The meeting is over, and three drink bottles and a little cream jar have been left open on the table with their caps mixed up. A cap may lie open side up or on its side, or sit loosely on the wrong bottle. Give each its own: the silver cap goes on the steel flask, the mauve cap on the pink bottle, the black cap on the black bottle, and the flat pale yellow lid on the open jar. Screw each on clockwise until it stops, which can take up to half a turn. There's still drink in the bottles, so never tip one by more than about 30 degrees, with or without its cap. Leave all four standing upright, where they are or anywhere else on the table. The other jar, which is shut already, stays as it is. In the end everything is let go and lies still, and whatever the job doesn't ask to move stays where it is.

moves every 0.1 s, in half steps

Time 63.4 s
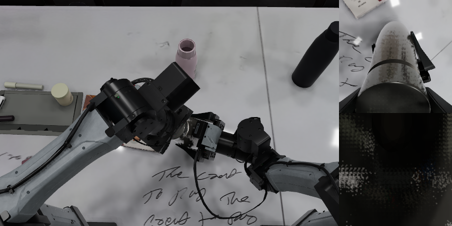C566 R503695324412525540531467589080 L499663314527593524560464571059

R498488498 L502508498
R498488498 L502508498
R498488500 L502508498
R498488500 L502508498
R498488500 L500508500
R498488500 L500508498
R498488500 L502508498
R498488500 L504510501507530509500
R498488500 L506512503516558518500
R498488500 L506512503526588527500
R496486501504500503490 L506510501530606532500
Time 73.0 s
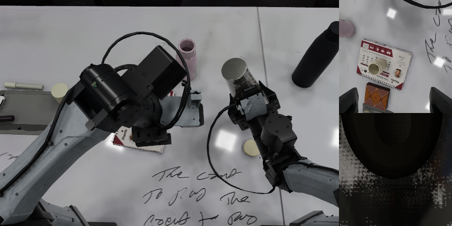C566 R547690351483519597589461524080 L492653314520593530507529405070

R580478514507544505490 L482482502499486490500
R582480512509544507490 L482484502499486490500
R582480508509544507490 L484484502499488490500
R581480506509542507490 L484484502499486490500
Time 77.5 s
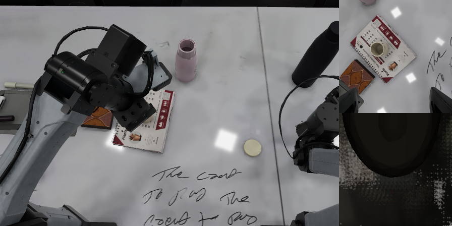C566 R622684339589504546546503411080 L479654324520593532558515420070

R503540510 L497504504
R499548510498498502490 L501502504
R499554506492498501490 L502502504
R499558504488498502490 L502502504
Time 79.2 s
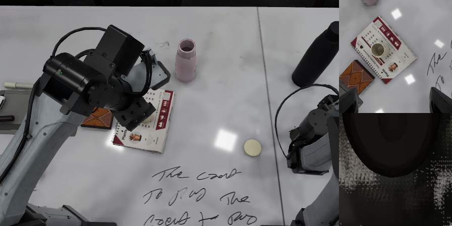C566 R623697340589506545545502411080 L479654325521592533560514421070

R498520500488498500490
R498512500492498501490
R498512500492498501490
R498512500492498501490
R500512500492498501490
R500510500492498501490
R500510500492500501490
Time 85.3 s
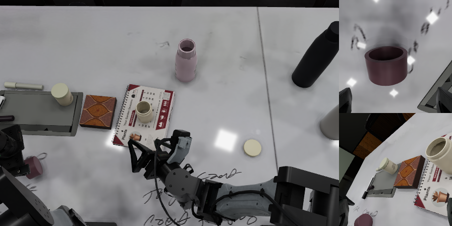C566 R476692314438520576559576528097 L396705309502600503464498593083

R483504494 L502512488491494495500
R487504494 L502510488492494497500
R487500494 L502510488492496497500
R489500495 L502510488492496497500
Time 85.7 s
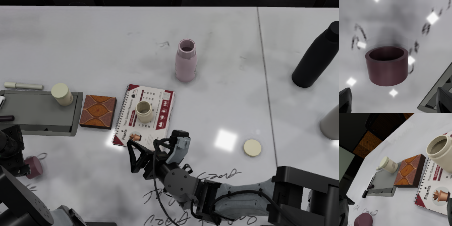C566 R475693314438520576559576528097 L396705309502600502463498593083

R489500495 L502510488492496497500
R489498495 L503508490494496497500
R492498497 L503506492494498497500
R496498499 L503502494
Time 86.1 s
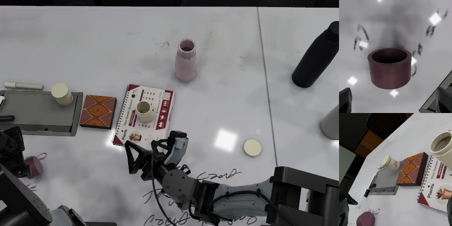C566 R474693314437520575558576529097 L396706308503600500462501592083

L503502494
L502500498
hold
hold
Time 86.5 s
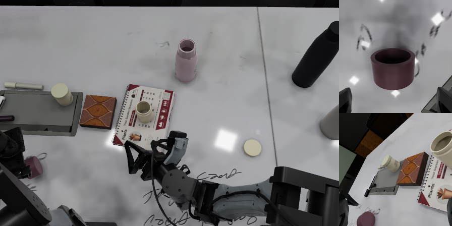C566 R474693314437520575558576528097 L396706307503600499462502592083

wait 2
L488514514507500505500
L477528527513500510500
L479548527513500510500
L483558522511500509500
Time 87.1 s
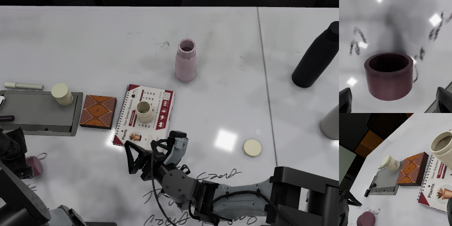C566 R474693314437520575558576528097 L395710308502600500462500592083

L488558516509500507500
L491556511507500505500
L496544502502500502500
L503536496498500498500
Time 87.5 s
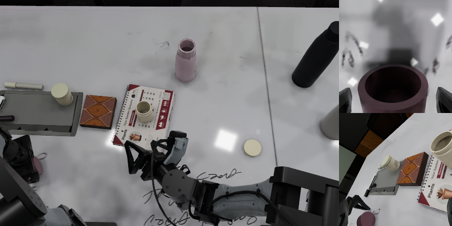C566 R474693314437520575558576528097 L396720307503600499462502592083

L502522498
L500512500
L497504504
L495502507
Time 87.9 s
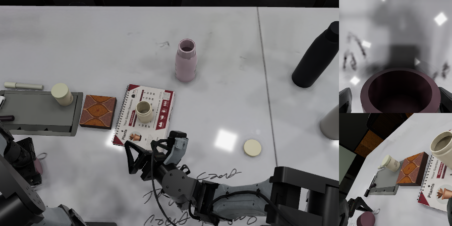C566 R474693314437520575558576528097 L397722306504600498462504592083

L495502507
L495502507
L497502504
hold
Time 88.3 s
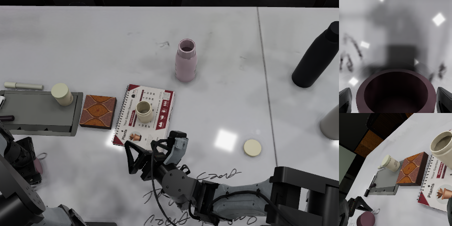C566 R474693314437520575558576528097 L397722307503600499462502592083

L498500502500500500460
L500500502500500500460
L500500500500500500460
L500500500500500500460
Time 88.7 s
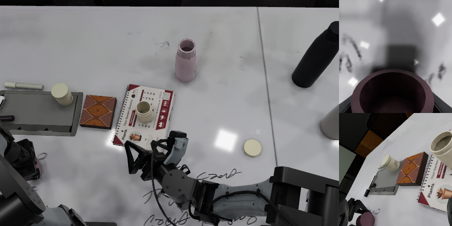C566 R474693314437520575558576528097 L397722307503600499462502592055

L500500500500500500460
L500500500500500500460
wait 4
R504500498 L524478499501508492490
R505500495498502500500 L550458498502516486490
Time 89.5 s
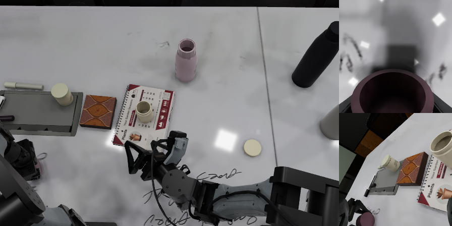C566 R474693314437520575558576528097 L397722307503600499462502592055

R509500493 L582434526516536486490
R511500491 L602414558535552489490
R514496486498502502500 L625410583553570487490
R516492486499502504500 L641414591559578484490
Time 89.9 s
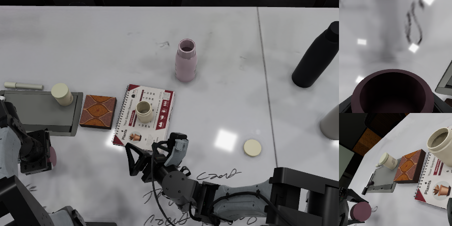C566 R474695312437522575559576528097 L412711314509599512486489599055

R516486486499500506494 L658428585558586479490
R515480488499500508494 L671436577555590475490
R511480489499500508491 L676440566553590471490
R507480489499500508494 L679440560553592471490
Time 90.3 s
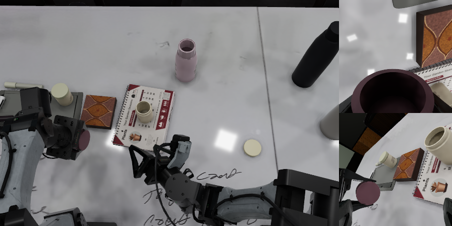C566 R476694311437522574559576528088 L438704324528593525528467590055

R501482496499498508494 L670442549549586470490
R498484502499498506500 L661442542547580470490
R493486511499500506500 L627450530537562475490
R486488518499502506500 L602458523528550480490
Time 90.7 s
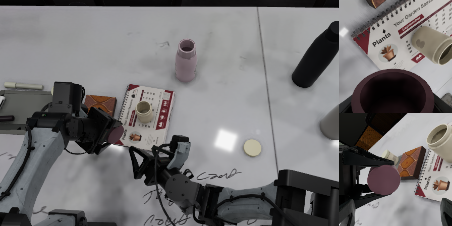C566 R475694311436522573558577528084 L460700326548585524552451570055

R486488520499502506500 L565464520520532485490
R490494517 L543468519515520488490
R495500511 L526470517513512490490
R497500506 L522470517513510492490
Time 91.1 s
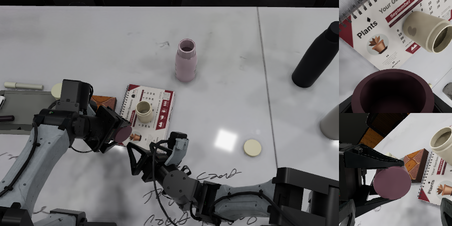C566 R474693312436521574557577528084 L464700327551583521556449565055

R497498506 L522470517513510492490
R497498506 L520470518513510492490
R497496506 L520472516513510492490
R499496504 L516476514511508495490
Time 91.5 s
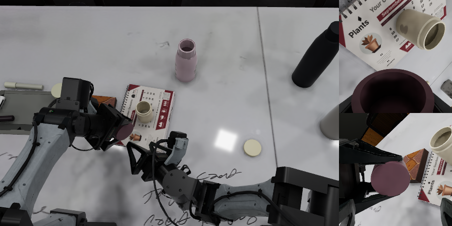C566 R474693313436521574557578527084 L466697328553582523556446562055

R498496502 L511486509507506495490
L506492503506504497490
L502496502
hold
